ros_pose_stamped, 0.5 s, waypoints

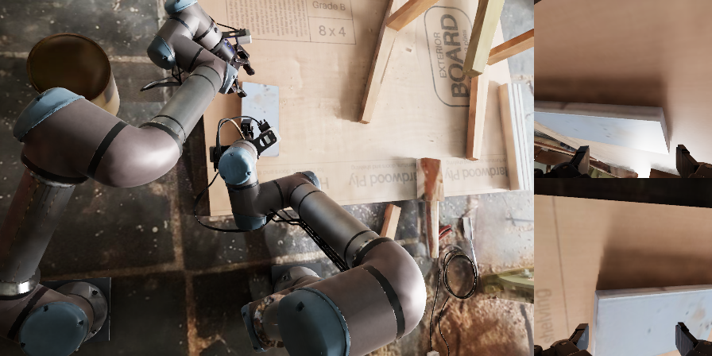R 446 -163 81, 39 -34 -86, 92 9 38, 88. L 628 -165 75, -45 -71 -54, 89 -37 -24, 87. Camera 189 101 1136, 14 -28 -95, -4 -96 28
right_pose: {position: {x: 0.4458, y: -0.1632, z: 0.0814}, orientation: {x: 0.674, y: 0.689, z: 0.015, w: 0.267}}
right_gripper: {position: 0.0876}
left_pose: {position: {x: 0.6277, y: -0.1647, z: 0.0748}, orientation: {x: 0.697, y: 0.534, z: -0.448, w: 0.168}}
left_gripper: {position: 0.0873}

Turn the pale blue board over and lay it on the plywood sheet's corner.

right_pose: {position: {x: 0.4497, y: -0.1626, z: 0.0575}, orientation: {x: 0.674, y: 0.689, z: 0.015, w: 0.267}}
left_pose: {position: {x: 0.6221, y: -0.1653, z: 0.0527}, orientation: {x: 0.698, y: 0.533, z: -0.448, w: 0.167}}
